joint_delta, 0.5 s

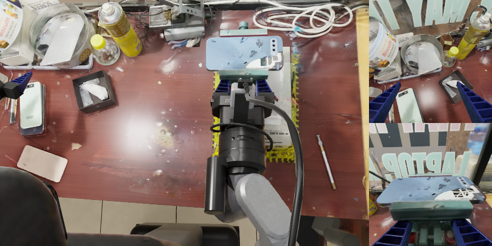R joints 16 -36 23 -137 40 42 -26, 400 -249 248, 98 -4 -20, -4 -100 1, 60. L joints -3 28 22 -125 46 75 101, 433 317 238, 76 -21 -61, -26 -97 2, 103. Camera 134 -203 883, 23 12 -97, 1 -99 -13

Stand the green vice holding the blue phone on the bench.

R378535555439446644398460
